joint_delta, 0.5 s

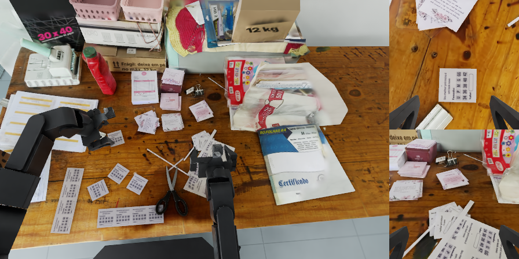R joints 5 5 0 -106 -4 0 33, 434 -229 78, 92 0 -38, 0 -100 1, 99. L joints 41 -18 -29 60 34 -59 -63, 524 113 51, 16 -47 -87, -96 -30 -2, 77. Camera 148 -87 821, 44 -12 -89, -9 -99 8

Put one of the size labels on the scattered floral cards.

R498499501498501499504500 L501513491464466497542499
